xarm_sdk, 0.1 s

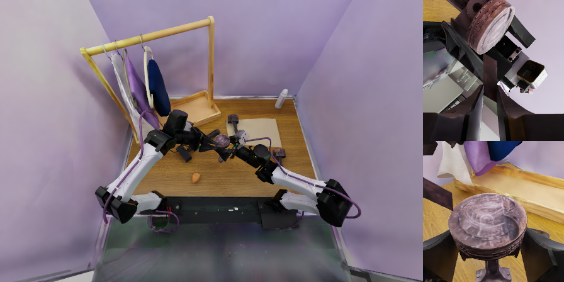R 249 -9 248, 58 82 5, 82 -58 -1, 70. L 201 27 325, 18 -82 -54, 59 -35 73, 16. Camera -143 40 976, 49 0 -87, -1 -100 0
right.set_servo_cartesian([249.0, -8.5, 248.3, -10.8, -87.0, -114.3])
right.set_gripper_position(699)
left.set_servo_cartesian([201.0, 26.5, 325.4, 126.5, 24.8, 29.4])
left.set_gripper_position(161)

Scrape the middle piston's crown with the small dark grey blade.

right.set_servo_cartesian([249.2, -8.7, 250.1, -9.2, -86.6, -116.3])
right.set_gripper_position(299)
left.set_servo_cartesian([207.0, 19.7, 309.7, 126.5, 24.8, 29.4])
left.set_gripper_position(0)
